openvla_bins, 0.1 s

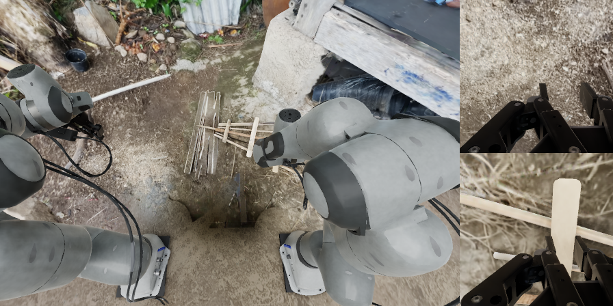R 223 25 955, 9 44 90, -97 -18 18, 25. L -556 -71 843, -1 43 90, -97 -22 9, 39. Camera 903, 2 -44 -90

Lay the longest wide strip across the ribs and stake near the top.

128 128 129 128 128 128 0 128 128 128 128 128 128 113
